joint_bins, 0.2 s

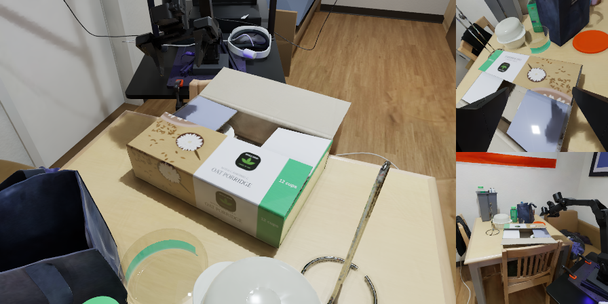R joints -8 111 101 -30 -12 10, 545 -43 239, 77 10 -62, -10 -96 -27, 86. Camera 1230 71 562, -76 0 -65, 0 100 -1

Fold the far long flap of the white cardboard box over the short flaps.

128 128 129 127 127 125 254
